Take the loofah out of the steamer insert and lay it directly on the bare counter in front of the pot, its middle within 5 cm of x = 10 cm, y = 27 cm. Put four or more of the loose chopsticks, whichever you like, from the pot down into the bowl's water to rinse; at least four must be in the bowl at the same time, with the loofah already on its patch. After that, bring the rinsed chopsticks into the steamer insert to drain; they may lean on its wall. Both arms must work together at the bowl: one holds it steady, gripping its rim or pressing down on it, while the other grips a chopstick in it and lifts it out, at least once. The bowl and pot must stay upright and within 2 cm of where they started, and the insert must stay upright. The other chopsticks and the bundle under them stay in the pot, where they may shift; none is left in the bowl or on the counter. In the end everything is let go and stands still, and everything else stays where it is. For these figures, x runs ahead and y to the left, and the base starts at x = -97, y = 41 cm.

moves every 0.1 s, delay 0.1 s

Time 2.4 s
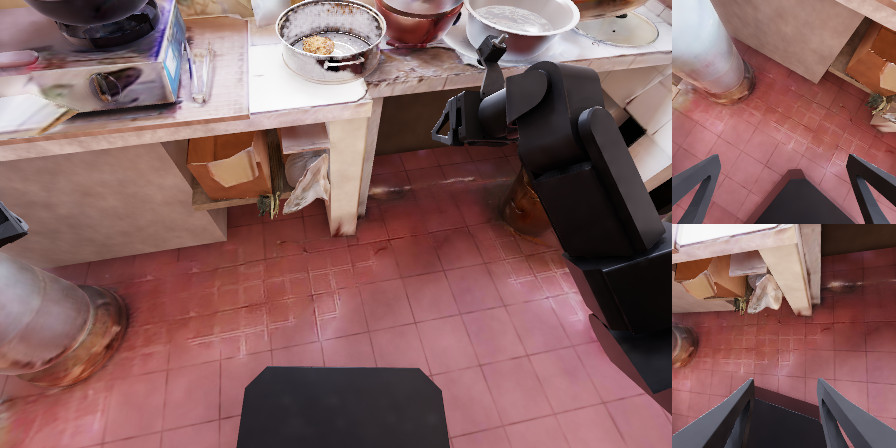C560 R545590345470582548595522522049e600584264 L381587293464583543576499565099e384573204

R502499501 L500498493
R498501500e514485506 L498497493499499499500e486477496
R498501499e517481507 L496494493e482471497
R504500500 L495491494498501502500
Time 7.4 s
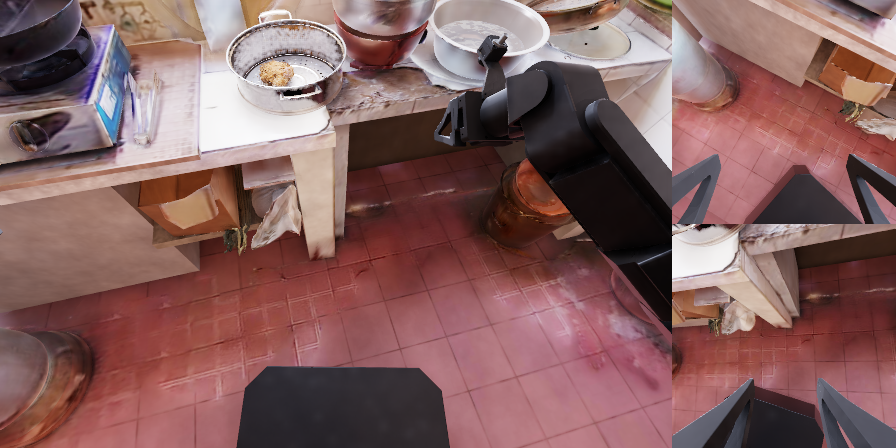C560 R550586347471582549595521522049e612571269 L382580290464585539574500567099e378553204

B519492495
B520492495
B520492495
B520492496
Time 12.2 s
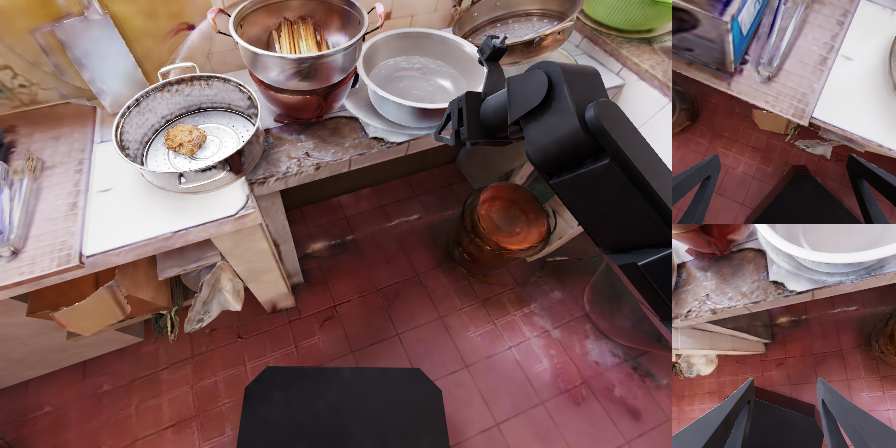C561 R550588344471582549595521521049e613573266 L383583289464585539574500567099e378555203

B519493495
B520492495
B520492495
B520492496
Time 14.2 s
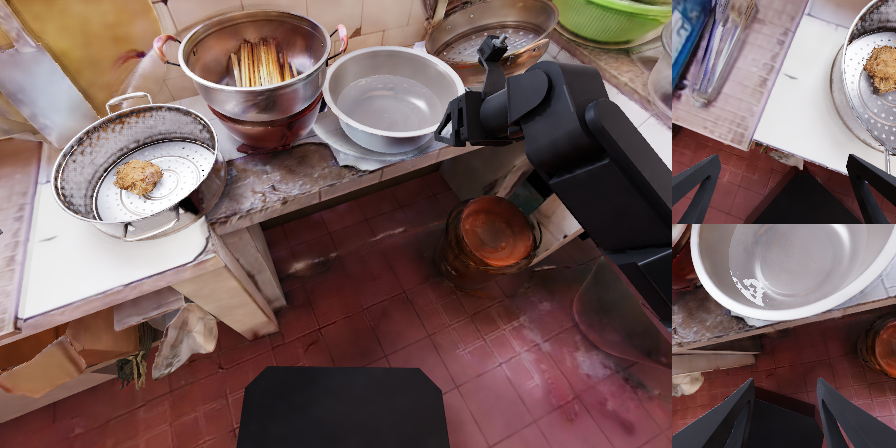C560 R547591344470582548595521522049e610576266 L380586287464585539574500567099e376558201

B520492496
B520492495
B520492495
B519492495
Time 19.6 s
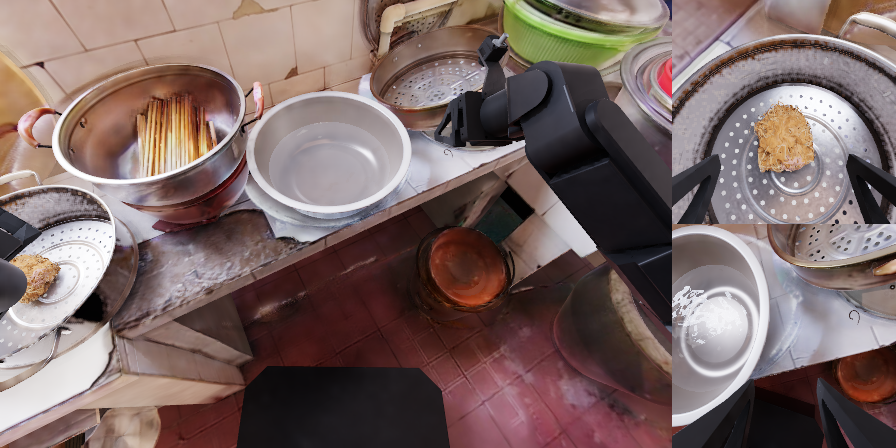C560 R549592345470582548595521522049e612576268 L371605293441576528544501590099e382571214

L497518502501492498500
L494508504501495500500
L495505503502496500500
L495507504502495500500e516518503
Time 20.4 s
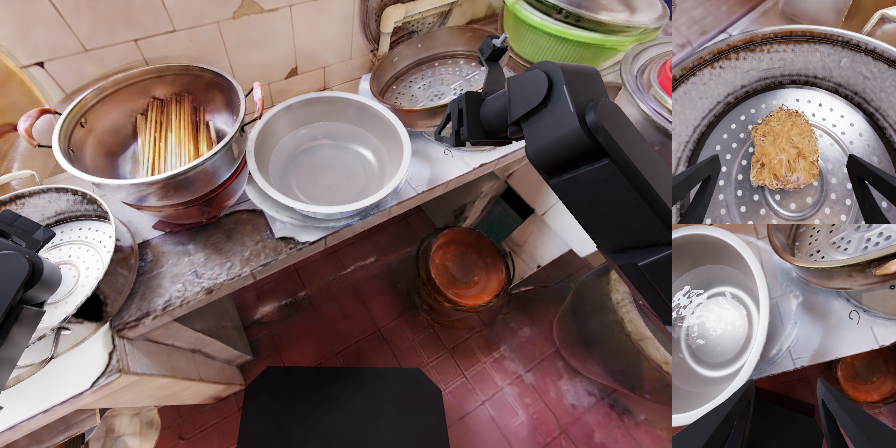C560 R549592345470582548595521522049e612576268 L369612294436574522533501594099e392583216

L499504503e508509503
L499502502e507507501
L500503501502498498500
L499502502
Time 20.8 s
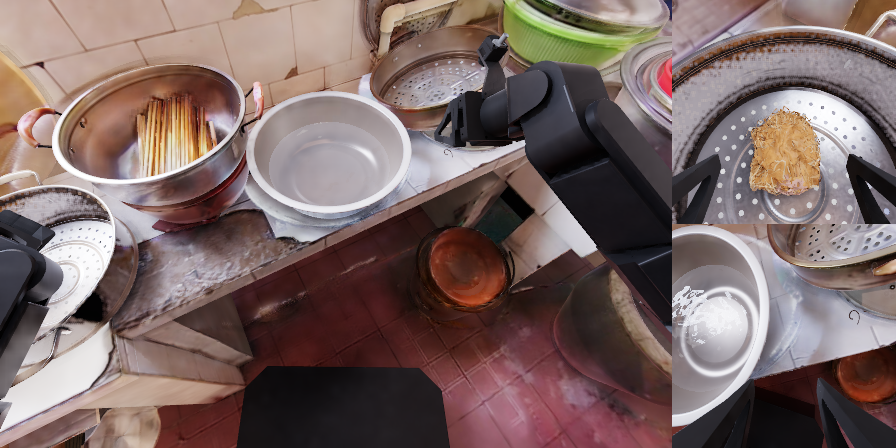C560 R549592345470582548595521522049e612576268 L368612294436573521532501595099e394585216

L500502501
L500502502
hold
hold
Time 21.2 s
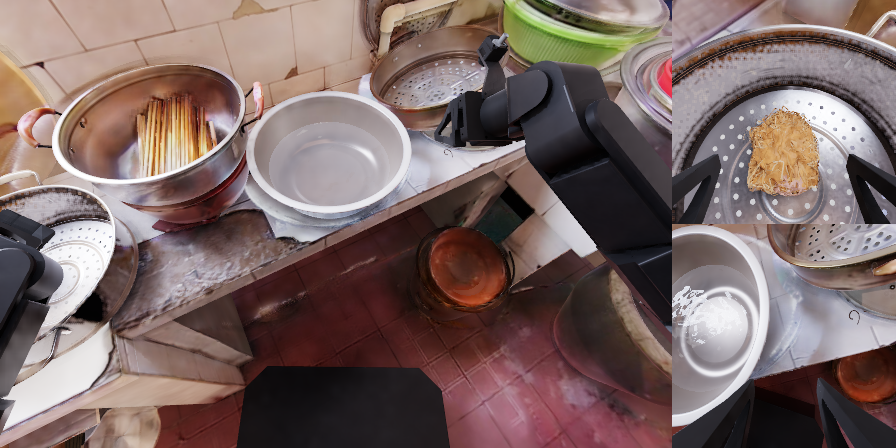C560 R549592345470582548595521522049e612576268 L368613294436574521531500595099e395585216

hold
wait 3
L498510501
L495521501
L496530499
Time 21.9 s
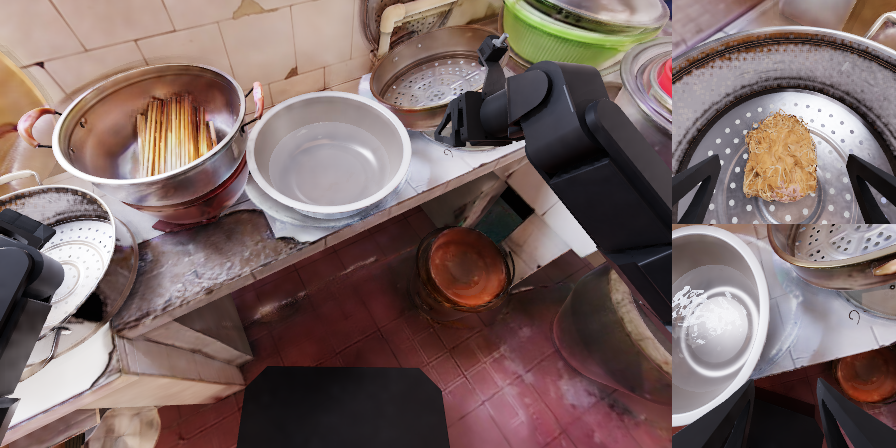C560 R549592345470582548595521522049e612576268 L367615295436573523532499595099e397587216

L495531498
L495527499e521516501
L496524498e519514502
L498515498499498500495
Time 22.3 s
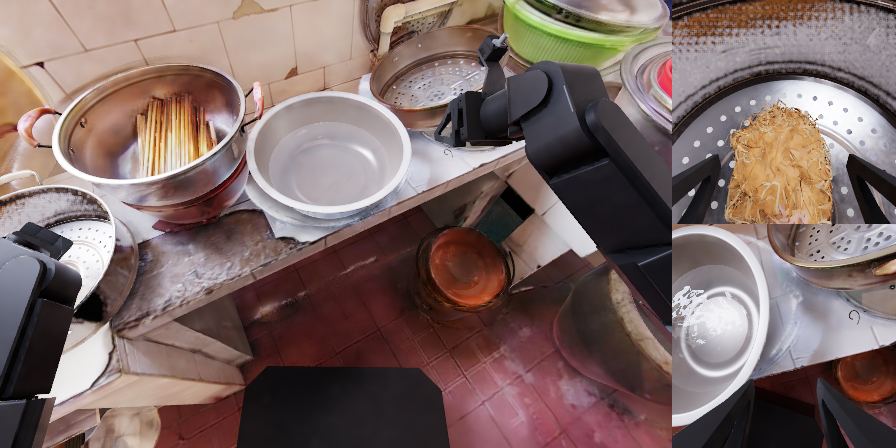C560 R549592345470582548595521522049e612576268 L365626296436574522532499595099e404593215

L499506498499499500495
L498498501500500501490
L499498500500500500490
L499498500500500500490
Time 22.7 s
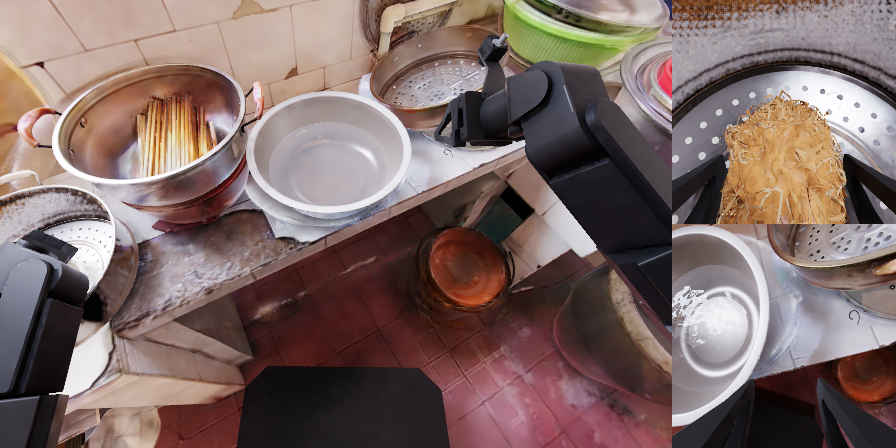C560 R549592345470582548595521522049e612576268 L365629295437574521531500595089e407595216

L498497500500500501490
L498497500500500501490
L499498500500500501490
L500498501500500501490
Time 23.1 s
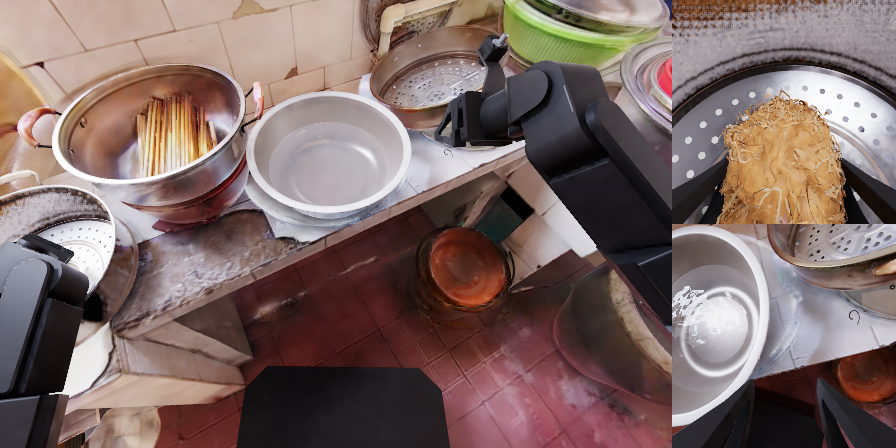C560 R549592345470582548595521522049e612576268 L365629295437574521531500595073e407595216

L500499501500500500490
L501499501500500500490
L500499501500500500490
L500499501500501500495
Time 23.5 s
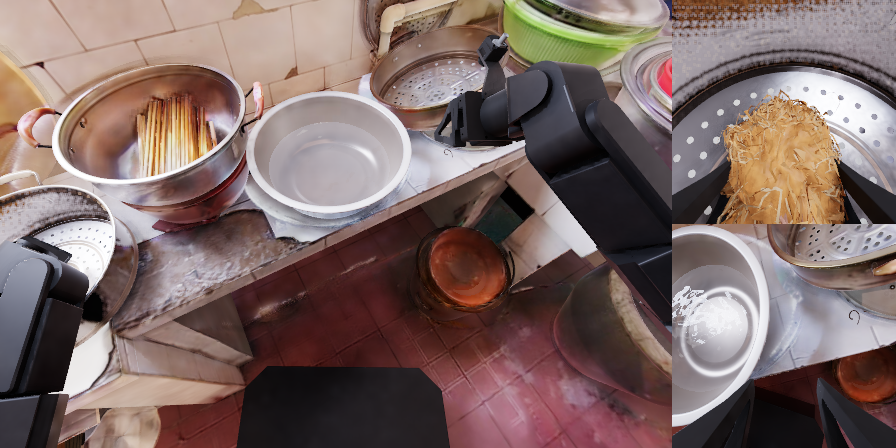C560 R549592345470582548595521522049e612576268 L365629295436574520530500595066e407595216

L500499501500501500495
L500489500500500500495
L499478499500500500505
L499459503
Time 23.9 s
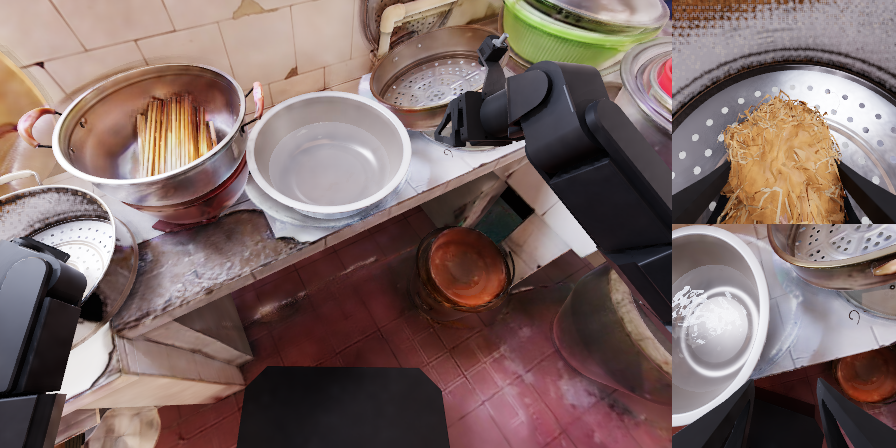C560 R549592345470582548595521522049e612576268 L365627294437576519529500596066e405593216

L503449503501503502500
L506445504501511503500
L510447503501517502500e473472485
L511462497500514501500e481478483
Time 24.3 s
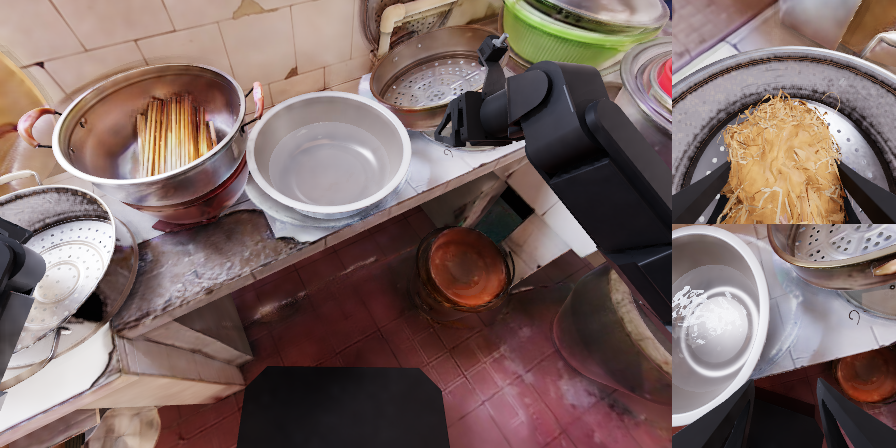C560 R549592345470582548595521522049e612576268 L366607296438575524536500593066e394584217

L508473495501509501500
L504486496500505501500
L501495496
L501502496
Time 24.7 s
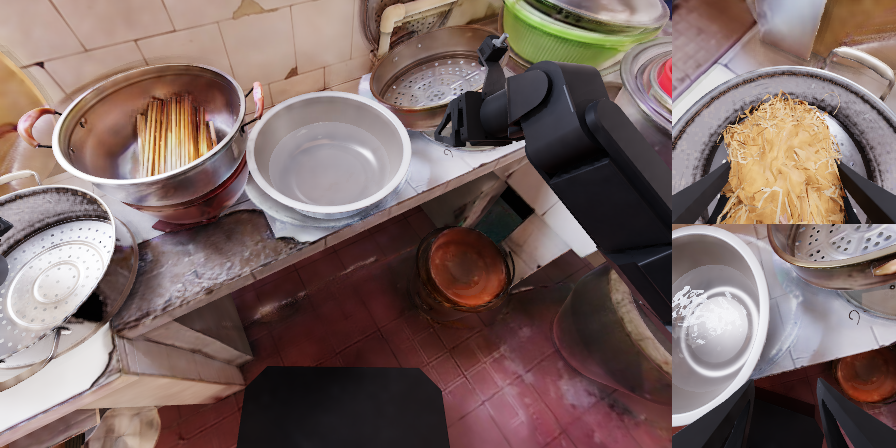C560 R549592345470582548595521522049e612576268 L368598296440574532546499589066e389579213

L501502496
L501502496
L501502496
L501501496
L500500498
hold
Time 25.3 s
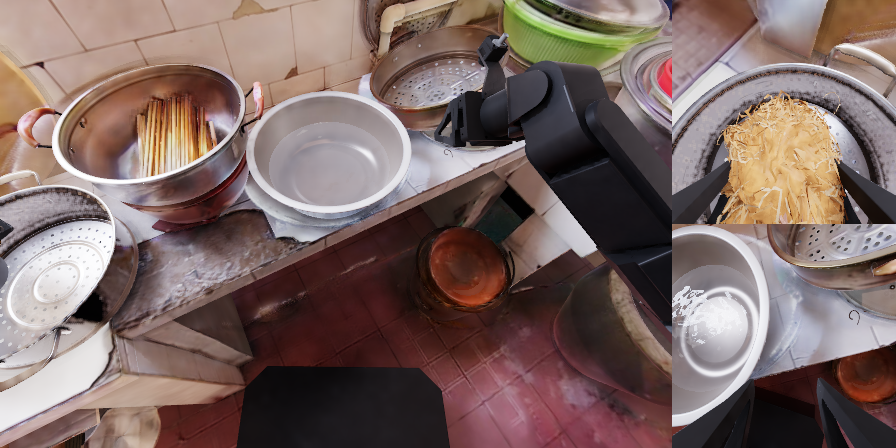C560 R549592345470582548595521522049e612576268 L368598295441574531546500589066e388578212

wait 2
L510500499500505500500
L520500499500509500500
L532500497500512500500
L539500499500515499500e496493490
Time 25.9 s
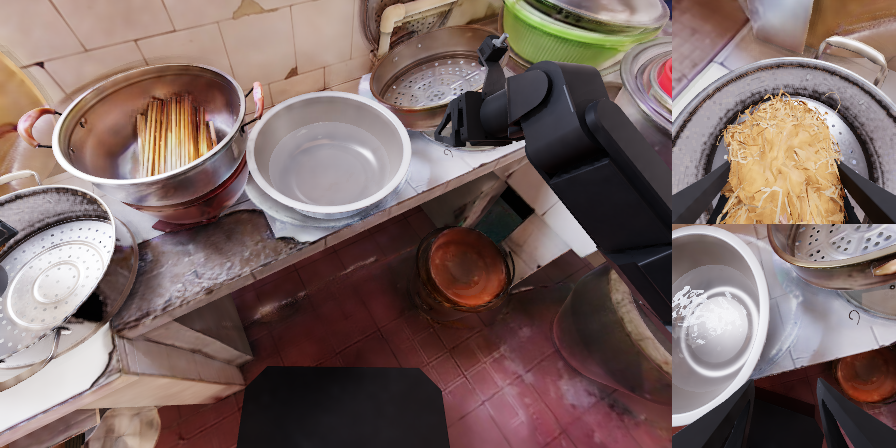C560 R549592345470582548595521522049e612576268 L372597295442574535553500585066e388578210

L535503498499513498500e495492493
L535502498498514500500
L535498500500515501500
L534502498500514500500
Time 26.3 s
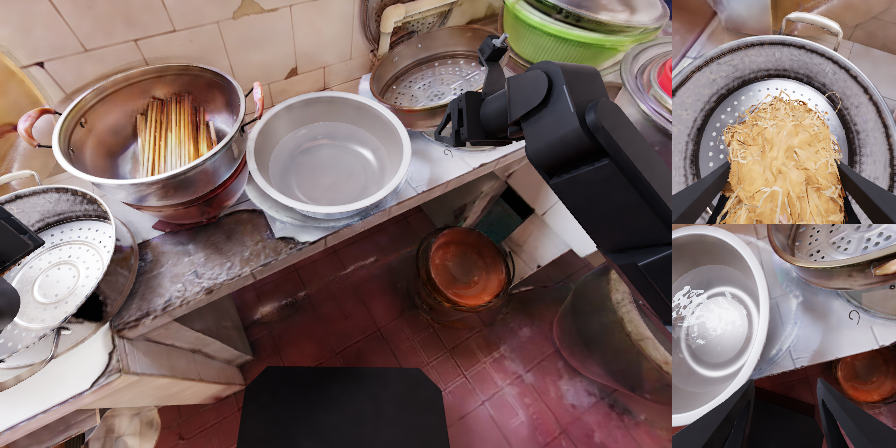C560 R549592345470582548595521522049e612576268 L384597294450574545567500574066e388576207

L535503497500513499500e497495495
L539504497499515499500e497495497
L535503497498514499500
L533501497499513499500
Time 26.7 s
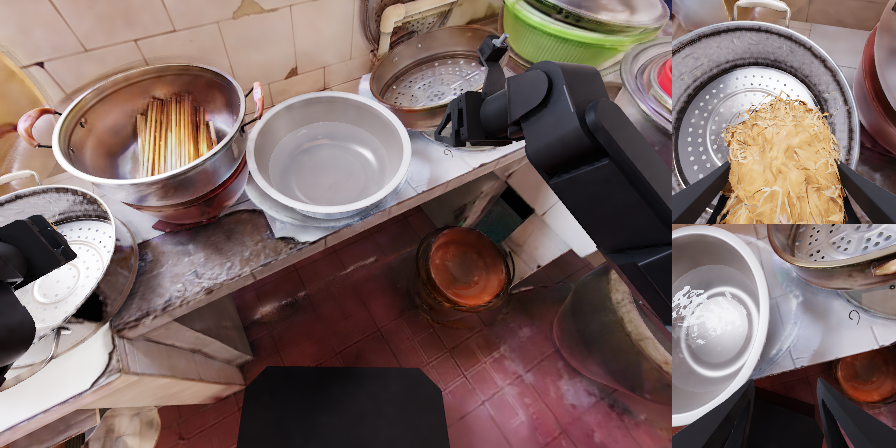C560 R549592345470582548595521522049e612576268 L397597293459574554579500561066e387575204

L538501498500515500500
L534503497499513499500
L534504497499514499500
L537504498500516499500
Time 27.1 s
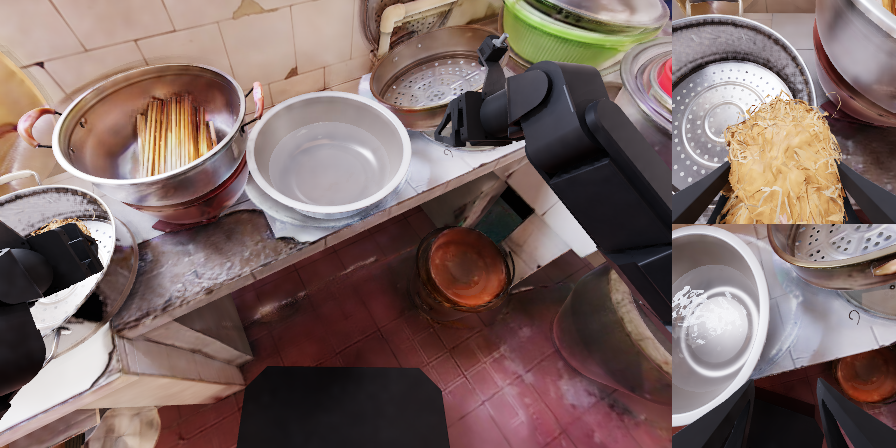C560 R549592345470582548595521522049e612576268 L409596293469573560589500546066e387574204

L531506495498512498500
L528507497498513499500
L532509500499517500500
L533519500499514499500
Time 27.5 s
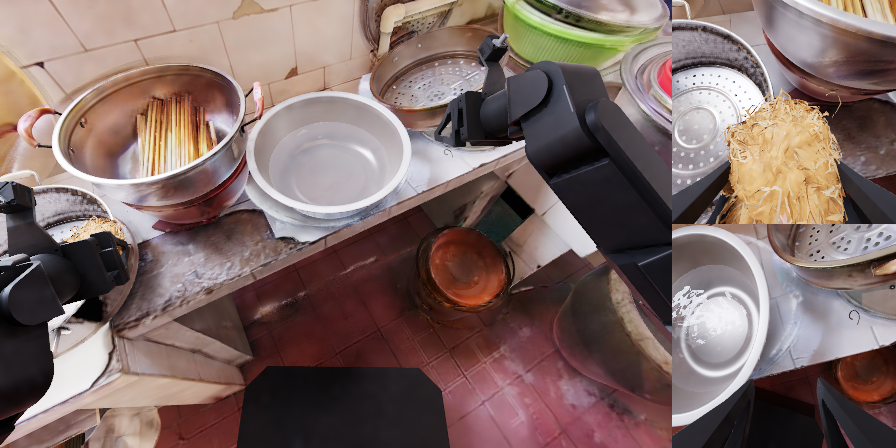C560 R549592345470582548595521522049e612576268 L420598293481573565596500527066e388575203

L531525503499510499500e514517502
L528529504498507499500
L520535508498505499500
L513536514499505500500
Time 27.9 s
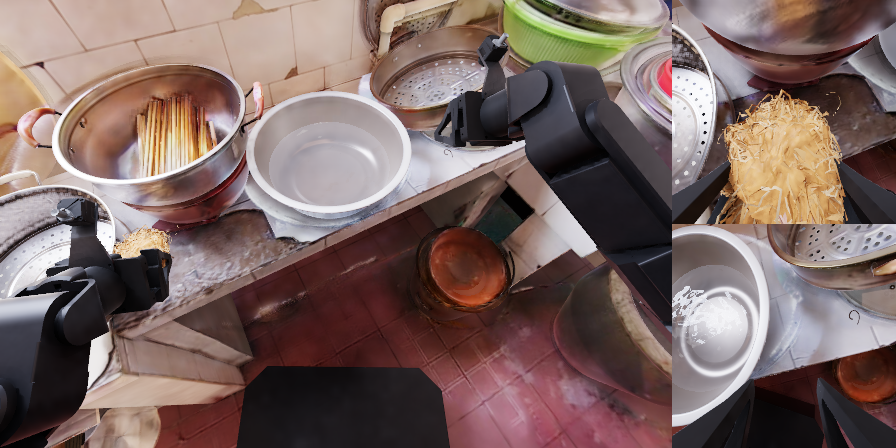C560 R549592345470582548595521522049e612576268 L432605294492573567599500512066e390578203

L510539514498504500500
L508529510
L506525508498501499500
L506523510
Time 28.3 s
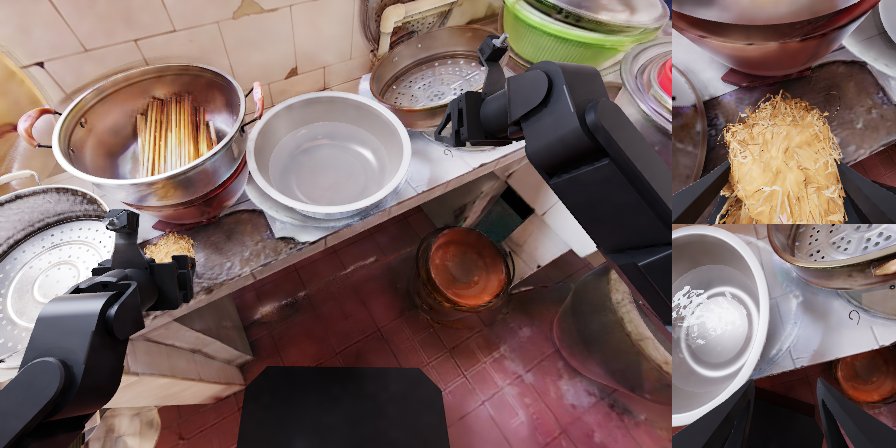C560 R549592345470582548595521522049e612576268 L435615297496574567600501506066e393581204

L505525509499501500500
L506522508
L504515506
L504512506
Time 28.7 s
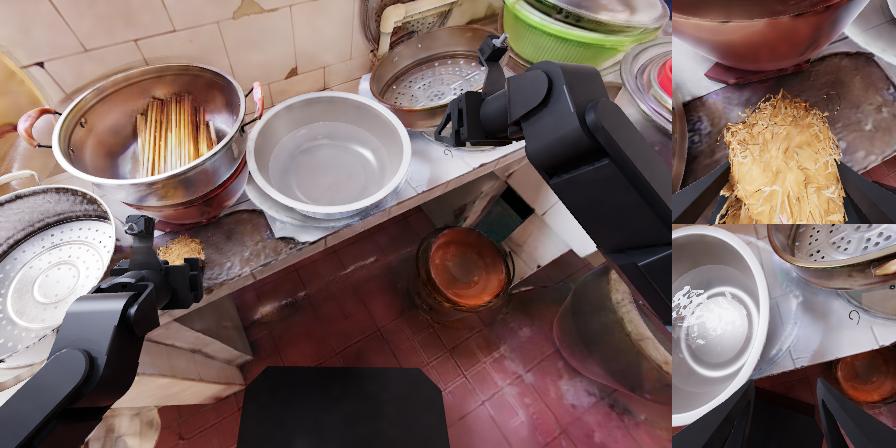C560 R549592345470582548595521522049e612576268 L436622299496574567600501505066e394583205

L504512506
L504513506
L504513505
L504512505
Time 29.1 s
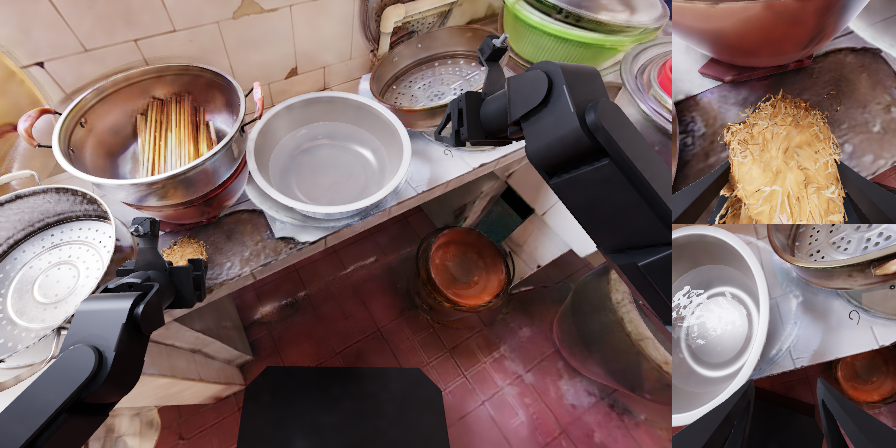C560 R549592345470582548595521522049e612576268 L435625300496574567600501505066e395584205

L504512506
L505510506
L505507505500501499525
L505505503500501499525
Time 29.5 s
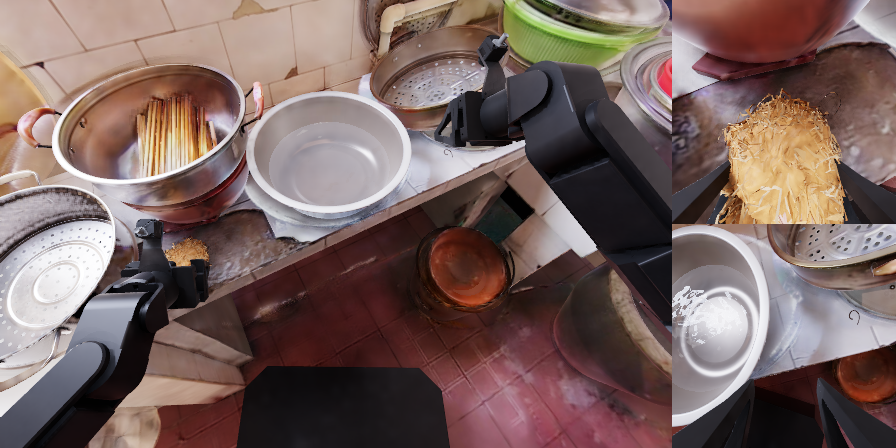C560 R549592345470582548595521522049e612576268 L435627301496574567600501505070e396585206

L503504503499500500516
L503504503
L503503504e505505501
L502502503
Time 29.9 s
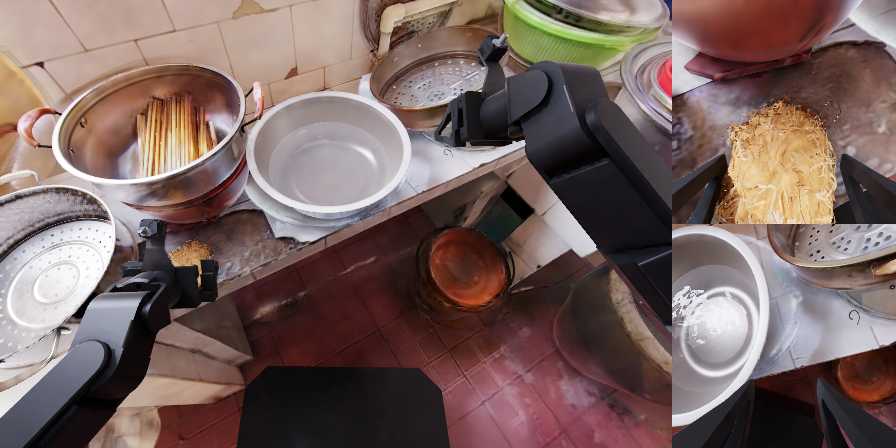C560 R549592345470582548595521522049e612576268 L436628301497574567600501503089e396585206

L501502501
hold
hold
hold
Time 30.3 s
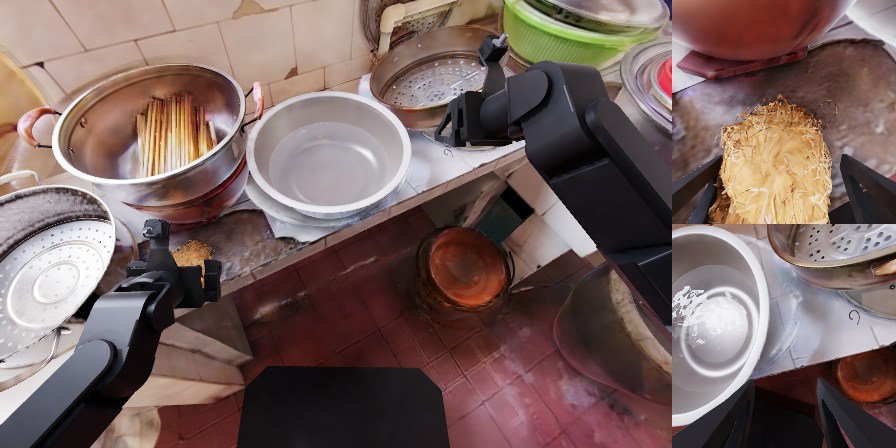C560 R549592345470582548595521522049e612576268 L437629301497575567600500504089e397586206

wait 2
L501488496499499499500
L502476491
L504453489499498499500
L504442485496498499500
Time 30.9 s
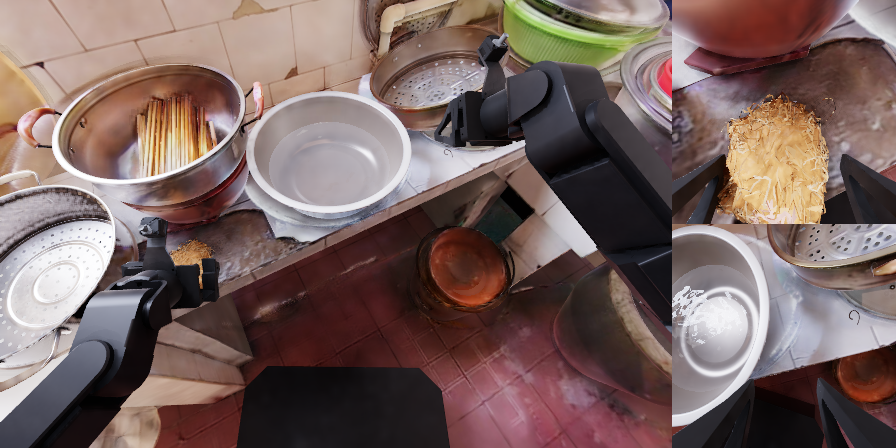C560 R549592345470582548595521522049e612576268 L437625299495578563600500507089e397586208

L503435493492498498495
L500432503490497497495
L499430513491497497490
L497435508489497497490
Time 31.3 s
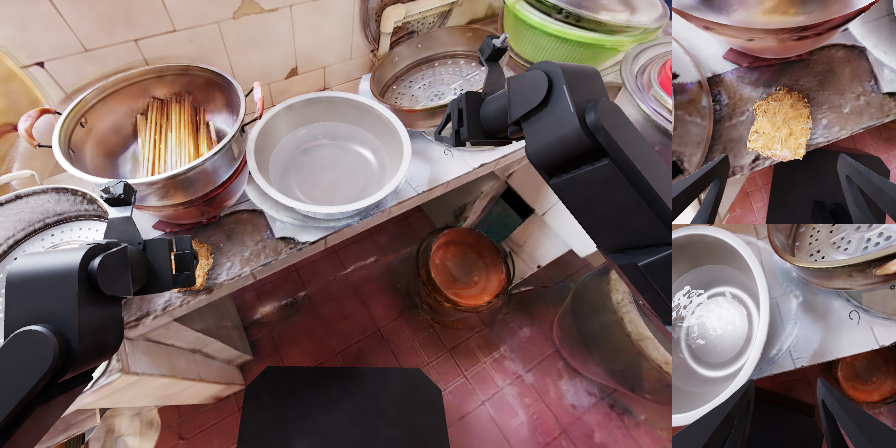C560 R549592345470582548595521522049e612576267 L438604296496588547599496516083e392580221

L488441501481501503490e444341628
L482439498477496502490e469349594
L472439506477492504490e481368557
L465440515479490504490e488386529
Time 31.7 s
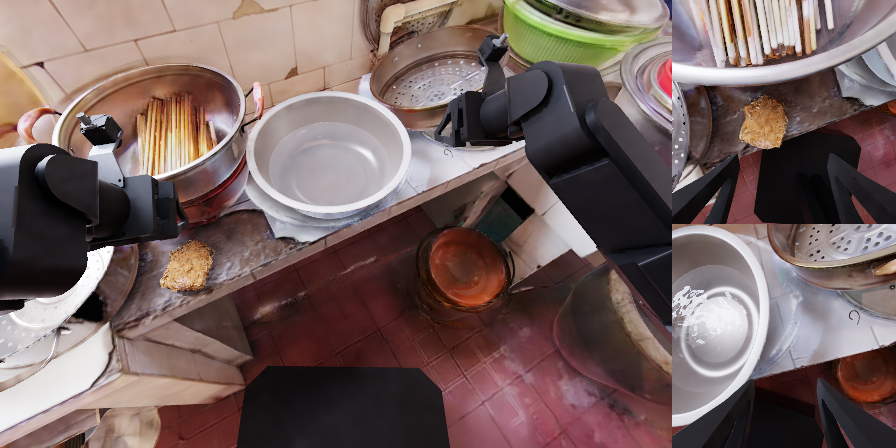C560 R549592345470582548595521522049e612576267 L441588300502595531599493515067e378548257

L466454528486490503490e493423510
L469470541496491503490e497458501
L476490536496493501490
L485500518496496501490
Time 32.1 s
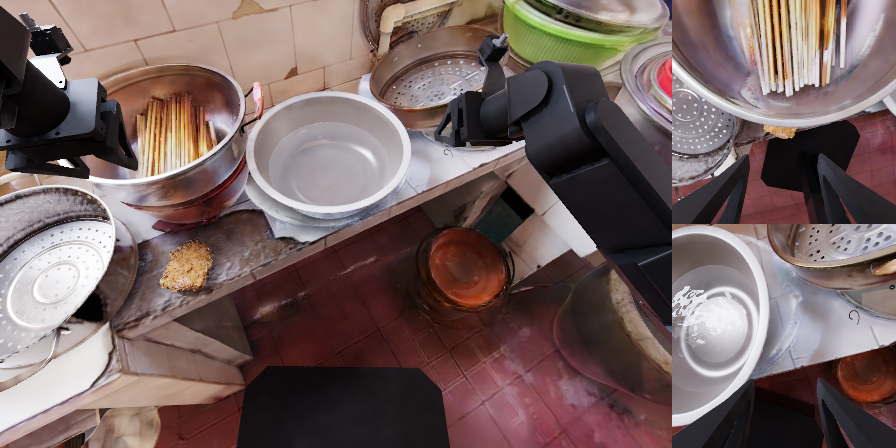C560 R549592345470582548595521522049e612576267 L432572311498599516597499522051e376521264

L487501522498496500490
L489505526497499499490
L487505535496497499490e507490513
L490503523498496499490e505486510
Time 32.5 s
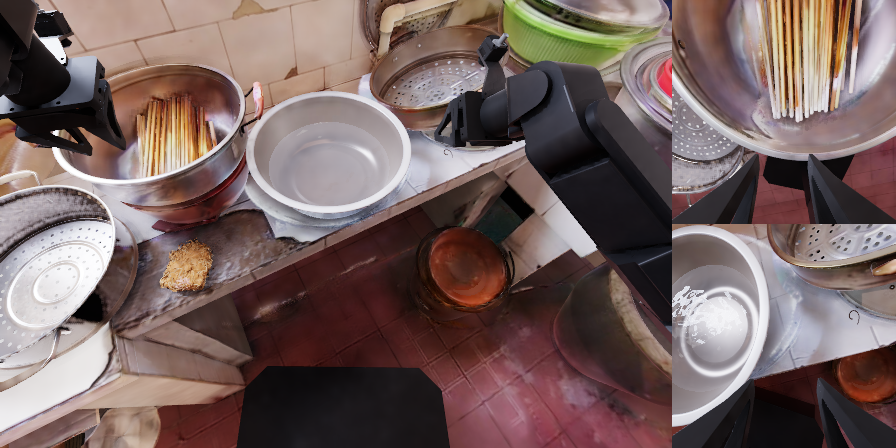C560 R549592345470582548595521522049e612576267 L427573320498599511597499524036e377520266

L488508523500497502490
L490521521497499500490
L490524520497498500492
L492529511497497500500
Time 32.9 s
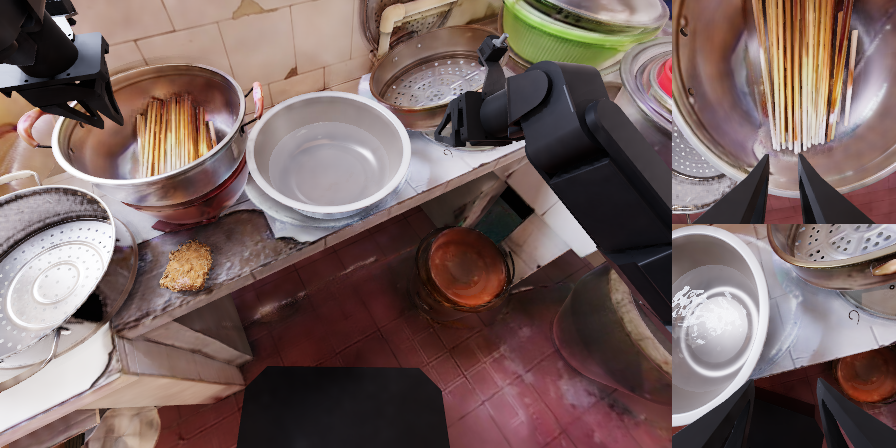C560 R549592345470582548595521522049e612576267 L424574332497599513597499526021e379518270

L494529506e504504506
L498529503498499500500e504503506
L496522503
L498513502
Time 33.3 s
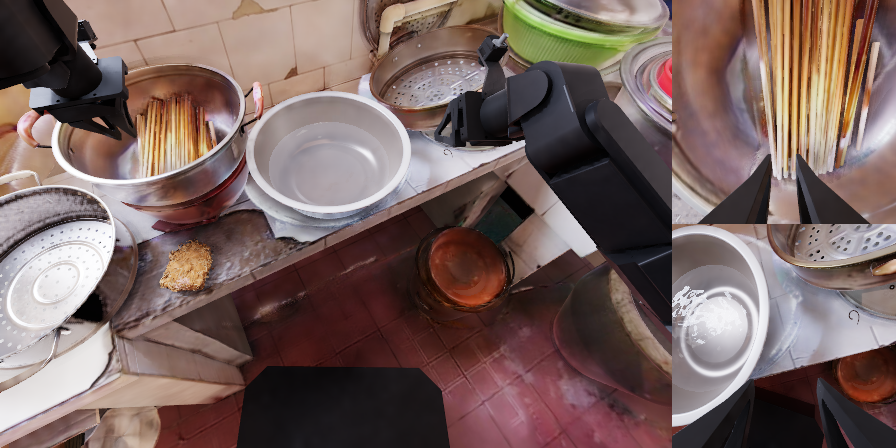C560 R549592345470582548595521522049e612576267 L422583336497599513596499528018e381520273

L499515499
L499518496498500500500
L500519495
L501517495
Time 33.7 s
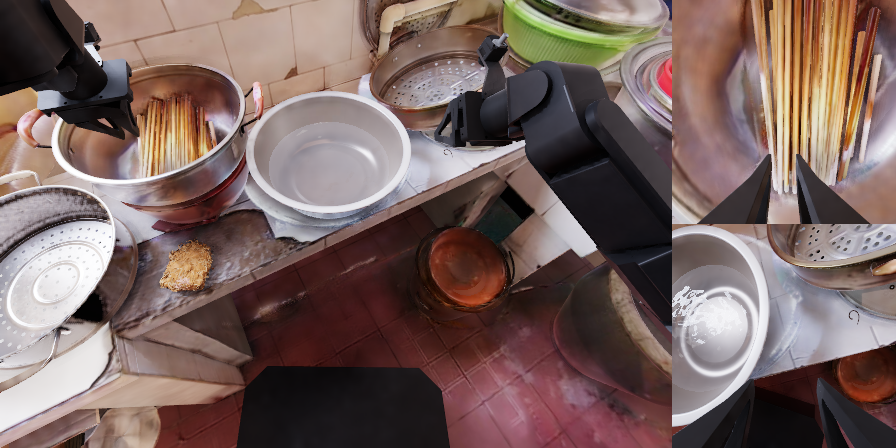C560 R549592345470582548595521522049e612576267 L421586338496599515596500528018e381521274

L501516497498500500500
L501516497
L501515495
L500512495
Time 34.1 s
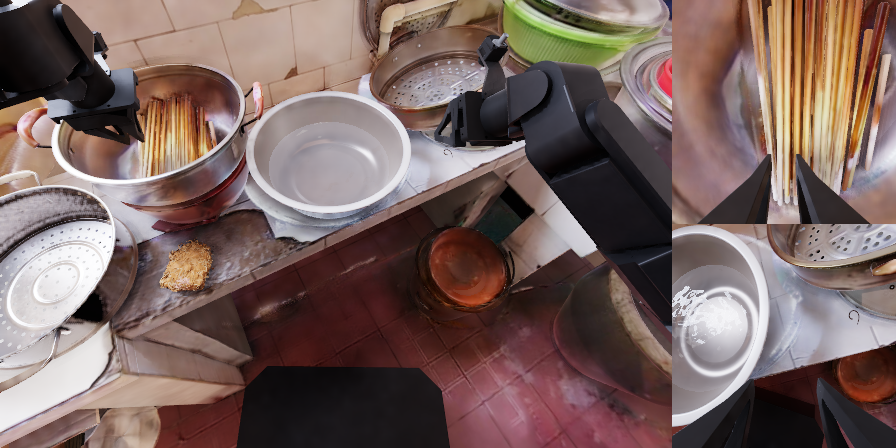C560 R549592345470582548595521522049e612576267 L421589339495599515596501528018e382522274

L501509495
L501508495
L502508495
L502508495
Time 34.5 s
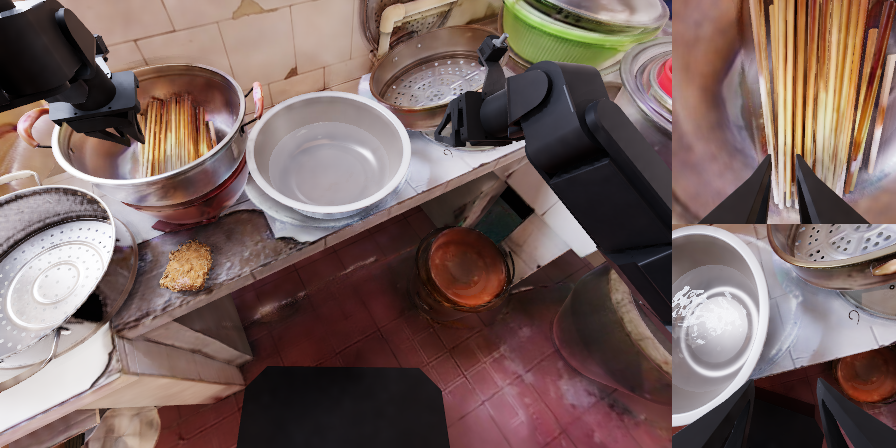C560 R549592345470582548595521522049e612576267 L421590338495599515596501528018e382523274

L501506496
L501502499
hold
hold
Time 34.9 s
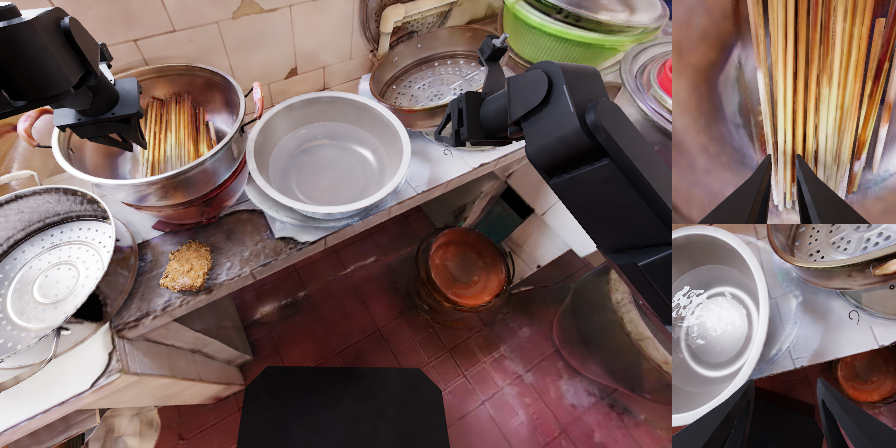C560 R549592345470582548595521522049e612576267 L421591337495599513596501528018e382524274

hold
L499504501
L499506502
L498508502
L499504502
L499504502
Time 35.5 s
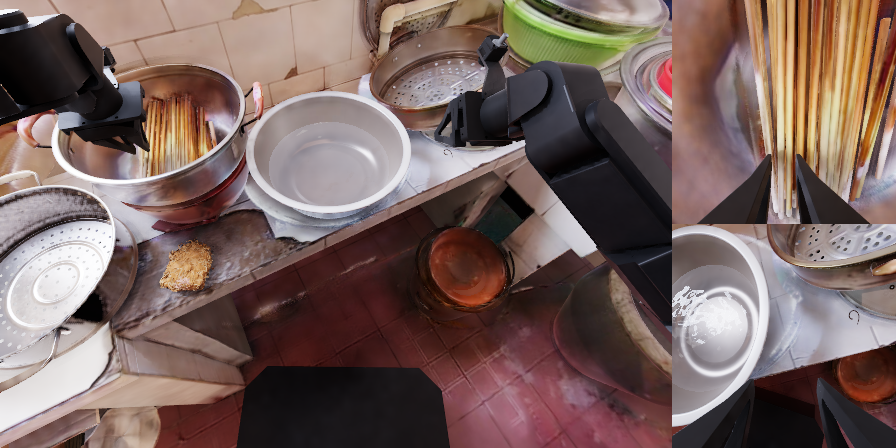C560 R549592345470582548595521522049e612576267 L421593338495599513596501528018e382525275

L499505503
L499505502
L499502500
hold
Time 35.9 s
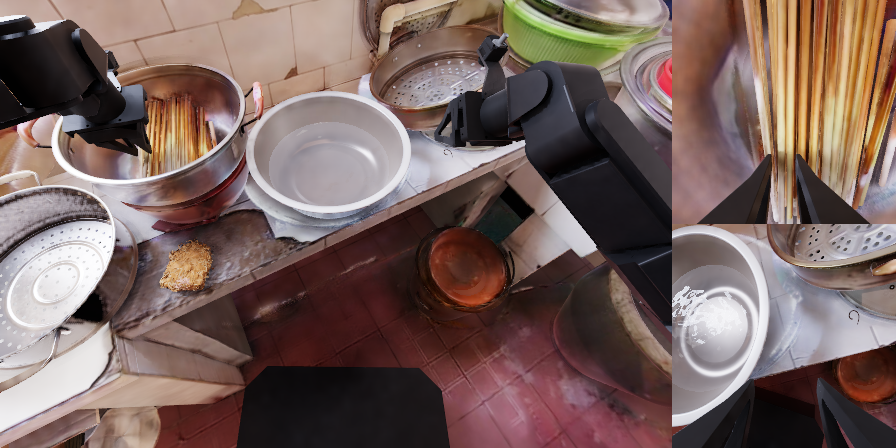C560 R549592345470582548595521522049e612576267 L420595339495599513596501528018e382525275

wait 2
L500502502
L499505503
L499505502
L499506501
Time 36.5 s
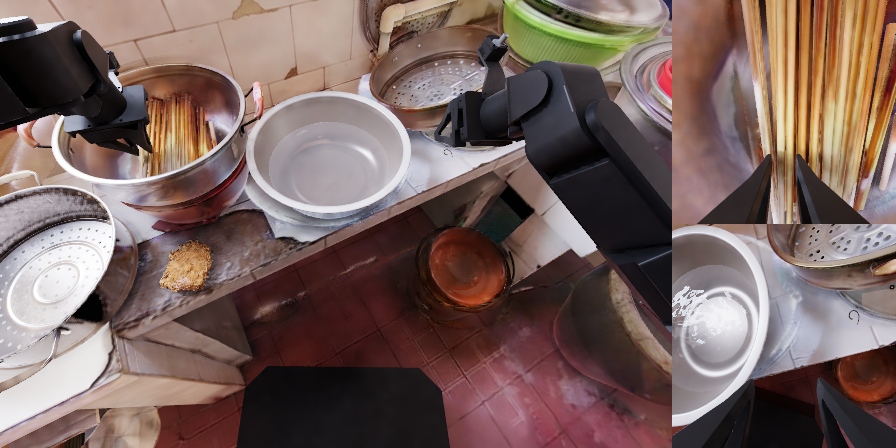C560 R549592345470582548595521522049e612576267 L420596339496599513596501528018e383526275

L499506503
L500505502
L500503501
hold
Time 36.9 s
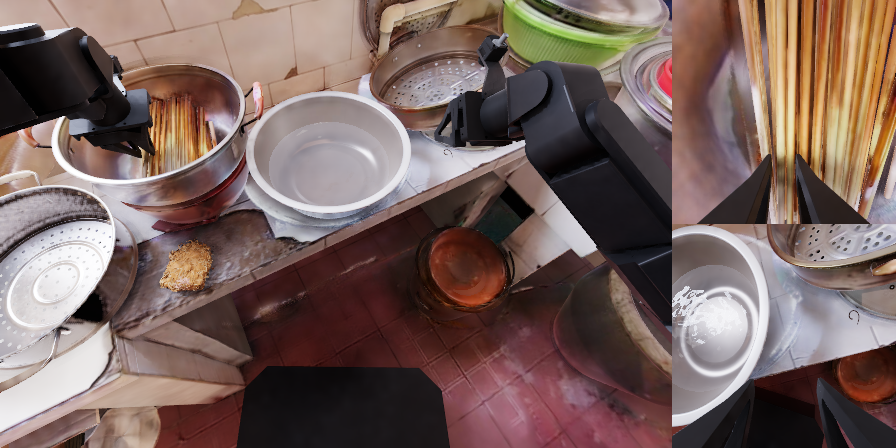C560 R549592345470582548595521522049e612576267 L420598340496599513596501528018e383527276

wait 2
L500501500
L500502500501500500496
L500503500
L500503499
hold
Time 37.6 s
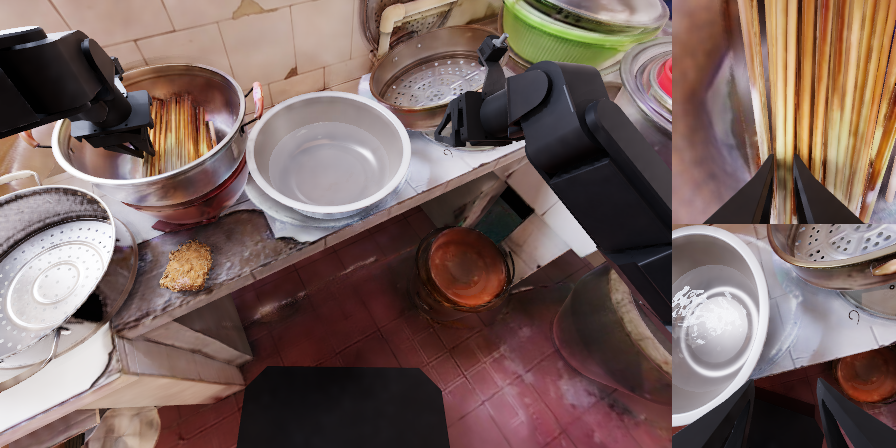C560 R549592345470582548595521522049e612576267 L420598340495599514596501528015e383527276

hold
L499500500500500500495
L500500500500500500495
L500500500500500500495
